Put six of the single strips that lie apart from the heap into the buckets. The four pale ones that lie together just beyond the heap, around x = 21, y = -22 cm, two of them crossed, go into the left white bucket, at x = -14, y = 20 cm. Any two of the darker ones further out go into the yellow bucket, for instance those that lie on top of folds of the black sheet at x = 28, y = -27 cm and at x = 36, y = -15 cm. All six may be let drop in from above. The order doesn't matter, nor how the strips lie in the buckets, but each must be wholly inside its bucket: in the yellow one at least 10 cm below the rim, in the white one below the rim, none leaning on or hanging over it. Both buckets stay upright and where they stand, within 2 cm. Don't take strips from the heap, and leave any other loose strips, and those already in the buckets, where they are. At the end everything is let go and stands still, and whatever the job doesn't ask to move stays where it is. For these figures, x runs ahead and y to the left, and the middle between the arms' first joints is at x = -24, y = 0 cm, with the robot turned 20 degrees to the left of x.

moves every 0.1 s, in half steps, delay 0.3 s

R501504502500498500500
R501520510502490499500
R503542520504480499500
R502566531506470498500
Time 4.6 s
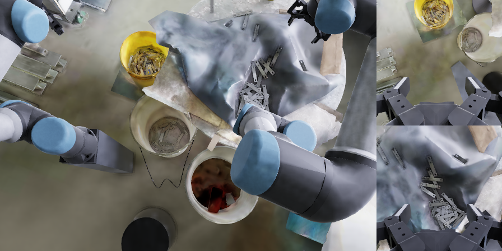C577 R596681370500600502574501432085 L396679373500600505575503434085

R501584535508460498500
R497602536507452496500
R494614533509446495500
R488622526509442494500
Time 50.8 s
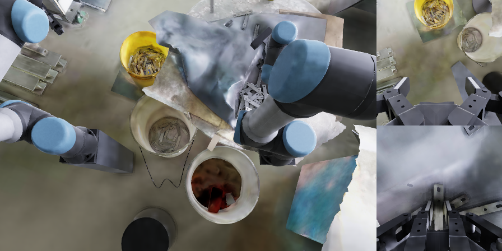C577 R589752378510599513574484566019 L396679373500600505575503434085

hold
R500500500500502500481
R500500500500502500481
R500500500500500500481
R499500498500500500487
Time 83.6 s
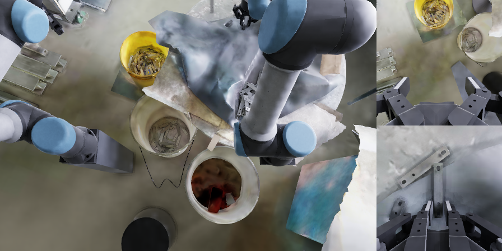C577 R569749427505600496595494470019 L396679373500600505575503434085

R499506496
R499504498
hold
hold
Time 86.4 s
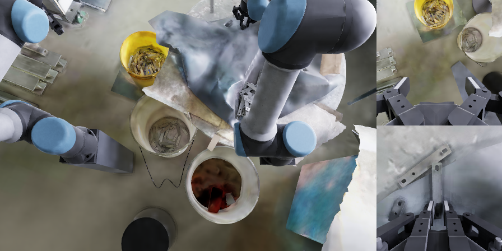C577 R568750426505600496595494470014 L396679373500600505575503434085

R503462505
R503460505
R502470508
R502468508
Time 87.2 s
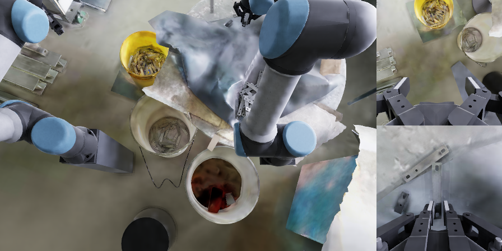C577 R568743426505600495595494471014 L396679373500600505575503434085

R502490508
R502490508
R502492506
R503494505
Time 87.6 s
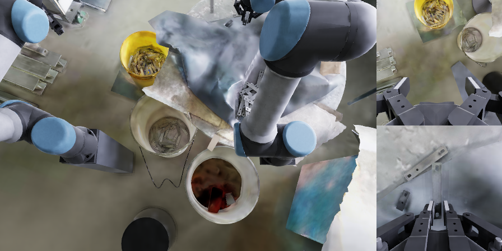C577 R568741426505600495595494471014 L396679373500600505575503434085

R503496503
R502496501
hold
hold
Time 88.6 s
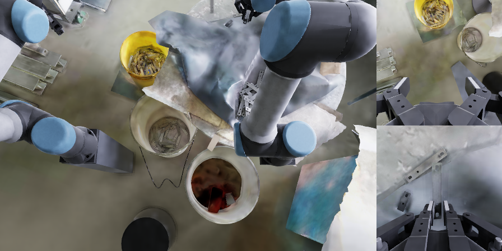C577 R569740426505600496595494470013 L396679373500600505575503434085

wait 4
R490500509
R462496529502490499490
R421492559504480501490
R371490583507466504490
R325490597510458506490
R284492596510450506490
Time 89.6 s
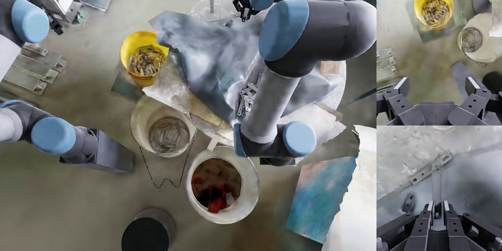C577 R565739430505600497596494473013 L396679373500600505575503434085

R248494587512446507490
R221498565510444508490
R206502538511442509490
R202506508510444508490
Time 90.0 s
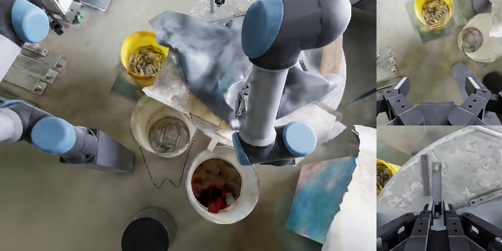C577 R533736447502600505600498499013 L396679373500600505575503434085

R215510482511446509490
R243512460510452508490
R283514447506458507490
R333514448505468505490
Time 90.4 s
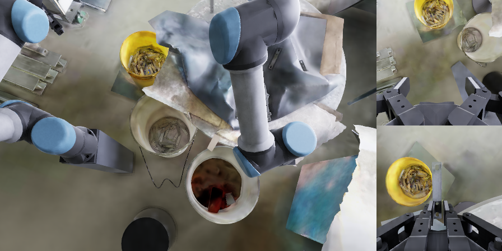C577 R481735454493599513594502534013 L396679373500600505575503434085

R394512462501480504490
R451510478501492502490
R485508490
R496510493
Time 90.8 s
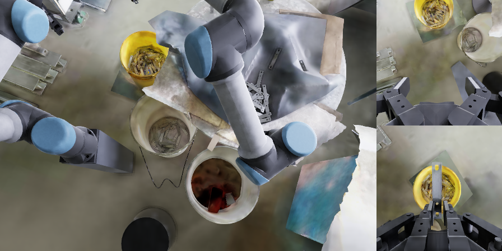C577 R445736447486598515583503555013 L396679373500600505575503434085

R497506495
R497506495
R497506495
R497504497
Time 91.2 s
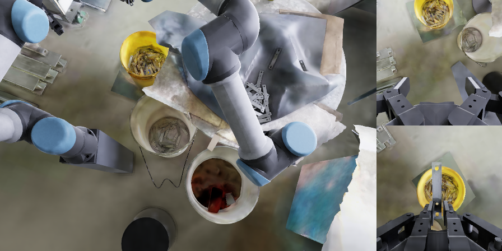C577 R442737445485598515582504557013 L396679373500600505575503434085

R497504497
hold
hold
hold
hold
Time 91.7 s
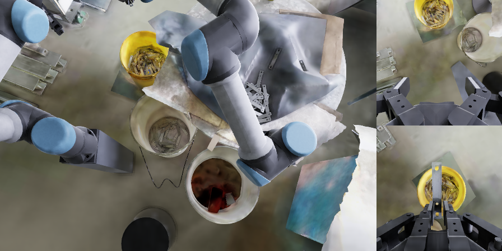C577 R441737445485598515582504557013 L396679373500600505575503434085

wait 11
R500498500500500500540
R500498500500500500540
R500488500500500500540
R501480502500500500540
R501470502500500500540
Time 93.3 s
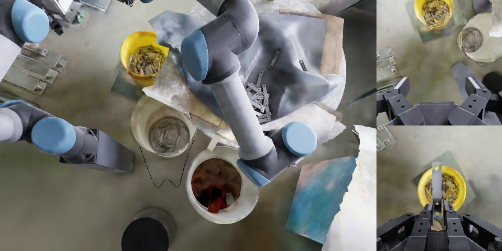C577 R441737445485598515582504557018 L396679373500600505575503434085

R501466502500500500539
R501462502502500499527
R501462502502500499516
R501460502
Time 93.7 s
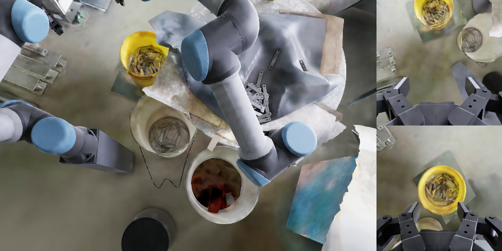C577 R441735444485598514582504557064 L396679373500600505575503434085

R501460502
R501470502
R501480502
R501486502
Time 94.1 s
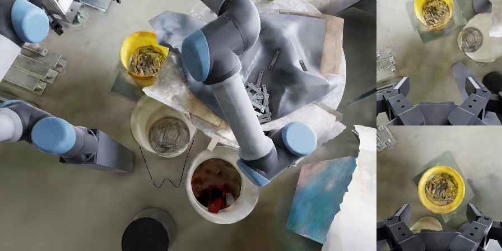C577 R441731444486598514582503557085 L396679373500600505575503434085

R501488502
R501492502
R501496502
hold
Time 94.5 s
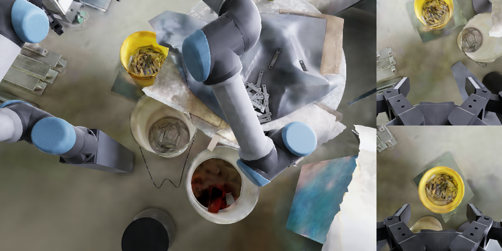C577 R441728444486598515582503557085 L396679373500600505575503434085

hold
hold
hold
hold
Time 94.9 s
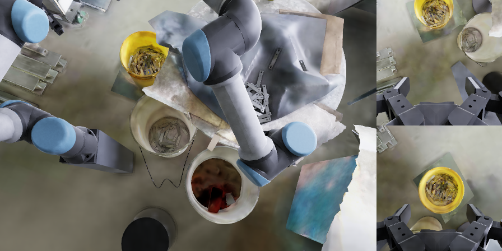C577 R441727445486598515582503557085 L396679373500600505575503434085

hold
hold
hold
hold
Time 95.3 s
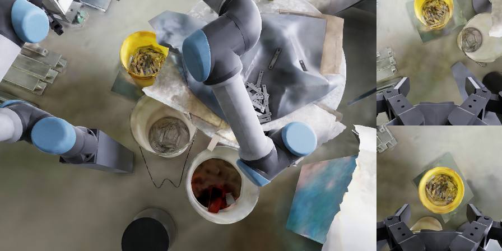C577 R441727445486598515582503557085 L396679373500600505575503434085

hold
hold
hold
hold
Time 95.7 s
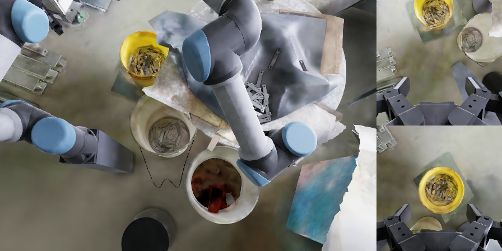C577 R441727445486598515582503557085 L396679373500600505575503434085

hold
hold
hold
hold
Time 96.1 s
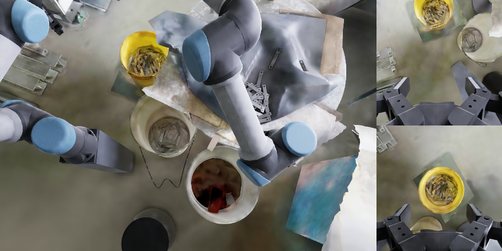C577 R441727445486598515582503557085 L396679373500600505575503434085

done
